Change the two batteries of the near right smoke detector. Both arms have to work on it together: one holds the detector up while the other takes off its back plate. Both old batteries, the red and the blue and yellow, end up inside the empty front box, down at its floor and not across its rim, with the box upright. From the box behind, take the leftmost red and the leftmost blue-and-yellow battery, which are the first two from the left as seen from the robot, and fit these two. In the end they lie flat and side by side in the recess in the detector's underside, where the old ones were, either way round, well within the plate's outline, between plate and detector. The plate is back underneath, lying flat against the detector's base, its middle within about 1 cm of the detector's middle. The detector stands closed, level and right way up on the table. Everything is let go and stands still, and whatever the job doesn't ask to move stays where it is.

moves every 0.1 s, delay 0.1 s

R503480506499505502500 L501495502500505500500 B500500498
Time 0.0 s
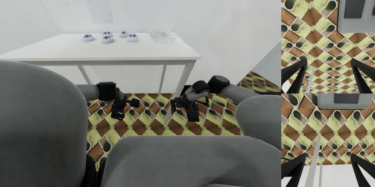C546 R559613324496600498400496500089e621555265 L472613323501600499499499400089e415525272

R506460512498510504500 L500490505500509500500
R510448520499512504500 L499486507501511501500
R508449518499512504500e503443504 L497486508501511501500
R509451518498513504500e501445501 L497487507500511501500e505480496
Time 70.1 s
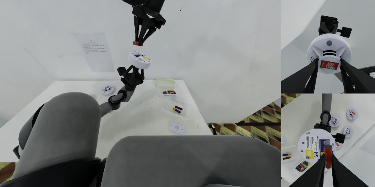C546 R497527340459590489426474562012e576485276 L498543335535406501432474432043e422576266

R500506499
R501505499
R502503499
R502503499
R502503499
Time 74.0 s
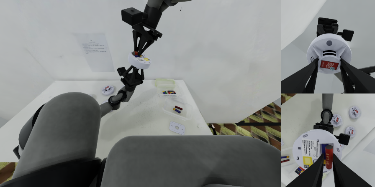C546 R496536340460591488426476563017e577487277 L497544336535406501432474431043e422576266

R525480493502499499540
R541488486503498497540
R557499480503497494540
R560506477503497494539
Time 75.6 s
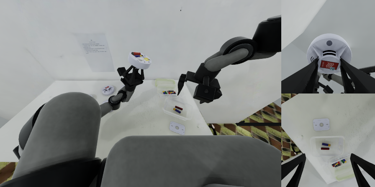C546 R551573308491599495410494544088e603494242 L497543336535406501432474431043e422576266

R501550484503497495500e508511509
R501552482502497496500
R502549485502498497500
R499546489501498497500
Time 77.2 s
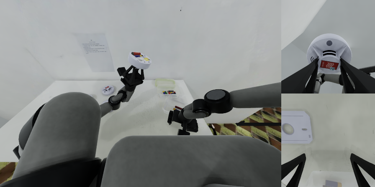C546 R551620299500600499408500538088e606508264 L497543336535406501432474431043e422576266

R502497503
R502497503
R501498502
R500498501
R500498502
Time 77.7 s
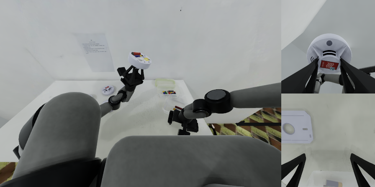C546 R552620299500600499408501539088e606508264 L497543336535406501432474431043e422576266

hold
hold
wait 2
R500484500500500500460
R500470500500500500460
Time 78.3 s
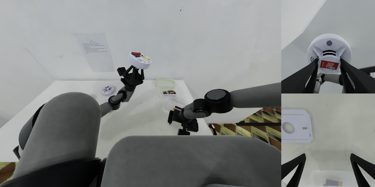C546 R552619300501600499408501539081e606508262 L497543336535406501432474431043e422576266

R499460501501500501460
R500461501501500501460
R499456503500500502463
R499450507500501502479
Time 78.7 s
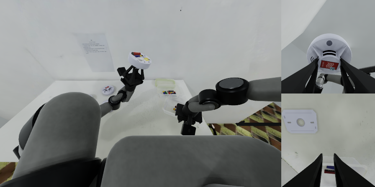C546 R552605300500600500408500539011e607502252 L497543336535406501432474431043e422576266

R498442513500503504500
R497437515499503505500
R498435518499504506500
R500436520500505505500
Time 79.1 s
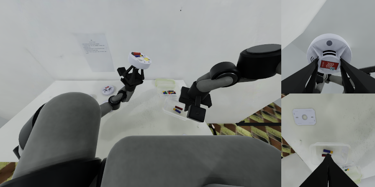C546 R550581305495600499409496542000e607498243 L497543336535406501432474431043e422576266

R499437518500504505500
R497436518500503506500
R493437519499503506500
R488438521499504506500
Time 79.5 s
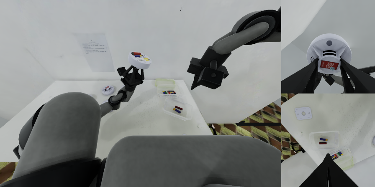C546 R550555313487599499413489548000e605495241 L497543336535406501432474431043e422576266

R474446522499503506500e495491525
R466453524499504506500e492491531
R457468523497503507500
R454479523497504506500
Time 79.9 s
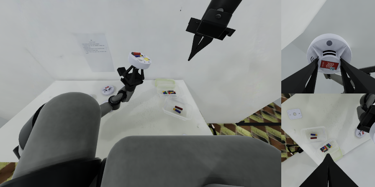C546 R539533322479598501417482553000e602492249 L497543336535406501432474431043e422576266

R447483522498502505500
R444486522499502505500
R442488522499502506500
R442489522499502507500
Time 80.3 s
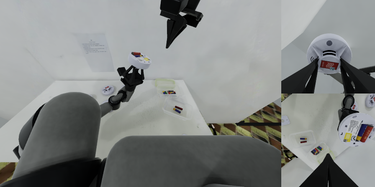C546 R520526331474597500421479558000e594489264 L497543336535406501432474431043e422576266

R447494520499502506500
R451499517499502505500
R467509510499501503500
R482515504
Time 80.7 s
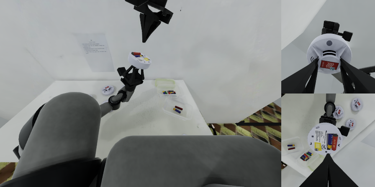C546 R501525338468595499424475560000e584488275 L497543336535406501432474431043e422576266

R493513502
R497511502
R497506501
R498503501
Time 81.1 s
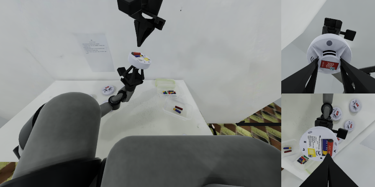C546 R498528339467594499425474561000e582489278 L497543336535406501432474431043e422576266

R499502502
R499502502
R499502502
hold
hold
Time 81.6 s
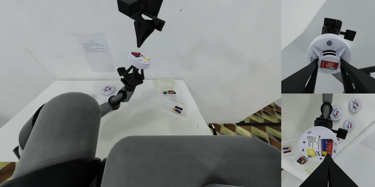C546 R498529339467594499425474561000e582489278 L497543336535406501432474431043e422576266

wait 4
R500503495
R500507490
R499508491
R499505498
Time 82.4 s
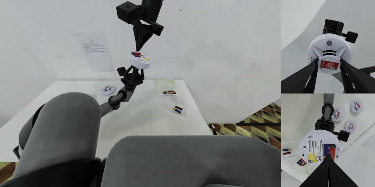C546 R497532337467594499425474560000e582489278 L497543336535406501432474431043e422576266

hold
hold
R500498498
R500498498
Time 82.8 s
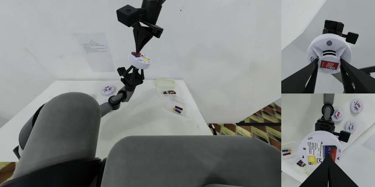C546 R497533337467594499425474561000e583489278 L497543336535406501432474431043e422576266

hold
hold
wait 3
R498502500
R497505500
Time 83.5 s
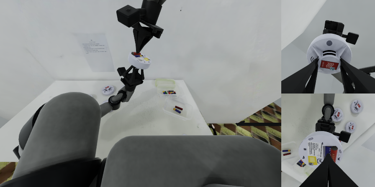C546 R497533337467594499425474561000e583489278 L497543336535406501432474431043e422576266

R497508499
R497509499
R499505499
R501502497
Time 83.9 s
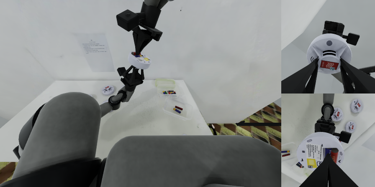C546 R496535337466594500426473561000e583489278 L497544336535406501432474431043e422576266

R503502496
R504503494
R503502496
R501502497
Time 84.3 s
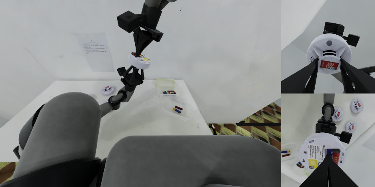C546 R497536336466594500426473561000e584490277 L497544336535406501432474431043e422576266

R500501498
R500501498
R500500498
hold
R501497499
R502494501
R499494503
R496494504
R497494504
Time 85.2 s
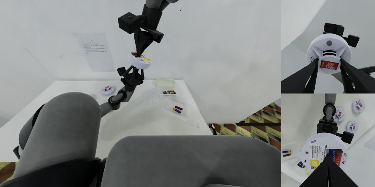C546 R497536336467594499425474561000e584490277 L497544336535406501432474431043e422576266

R498495502
R498494502
R498494501
R498494501
R498494501
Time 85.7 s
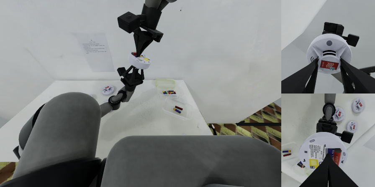C546 R497536336467594499425474561000e583490277 L497544336535406502432474431043e422576266

R499495501
R501498501
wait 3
R499498501
R498498502
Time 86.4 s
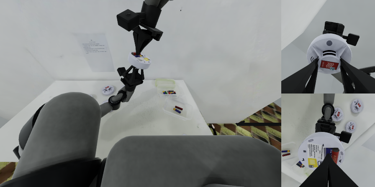C546 R497535337467594500425474561000e583489277 L497544336535406502432474431043e422576266

R497502501
R497506499
R497509499
R497511500
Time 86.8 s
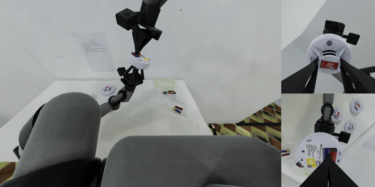C546 R496535337467594500425474561000e583489278 L497544336535406502432474431043e422576266

R498509501
R498507500
R499507499
R499506499
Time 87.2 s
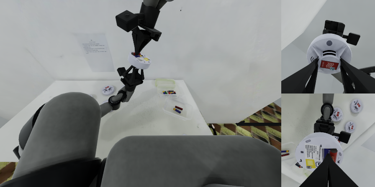C546 R496535337466594500425473561000e582490278 L497544336535406502432474431043e422576266

R500506499
R500505499
R500504499
R500504499
